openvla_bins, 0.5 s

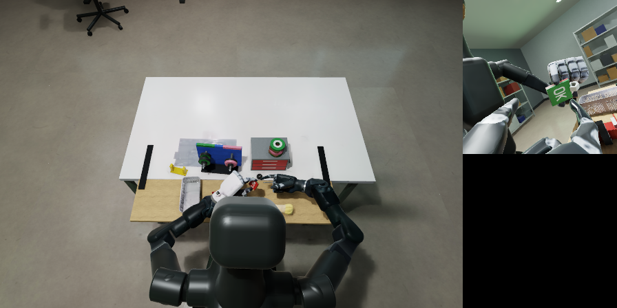R 160 127 1180, -87 16 -47, -50 -40 77, 66, tips 8 80 176, 8 162 189, -5 90 119, -23 94 124, -42 95 121. L 96 133 1186, 89 -2 46, 27 -78 -56, 39, tips -14 106 165, -14 168 173, 1 110 113, 22 112 112, 38 116 113. Camera 1257, -1 -53 -85

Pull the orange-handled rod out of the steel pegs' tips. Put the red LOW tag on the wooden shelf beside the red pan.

128 128 128 128 128 128 204 128 128 128 128 128 128 128 128 128 128 128 128 128 128 128 143 129 118 106 152 120 0 128 128 128 128 128 128 128 128 128 128 128 128 128 128 128
